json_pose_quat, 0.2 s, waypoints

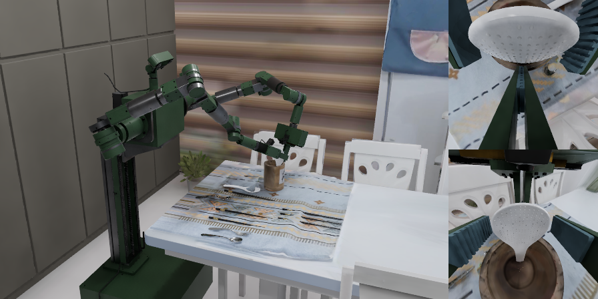R 546 141 152, 53 71 -46, 82 -57 5, 80. L 562 162 129, -18 -30 -94, -85 53 -1, 0. Camera 951 -1674 851, -33 88 -34, 94 35 0
{"right": {"position": [0.546, 0.141, 0.152], "rotation": [0.220, -0.752, -0.408, -0.468], "gripper": 0.080}, "left": {"position": [0.562, 0.162, 0.129], "rotation": [0.153, 0.476, -0.861, 0.091], "gripper": 0.000}}

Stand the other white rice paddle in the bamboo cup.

{"right": {"position": [0.523, 0.115, 0.174], "rotation": [0.217, -0.755, -0.406, -0.468]}, "left": {"rotation": [0.154, 0.476, -0.861, 0.091]}}
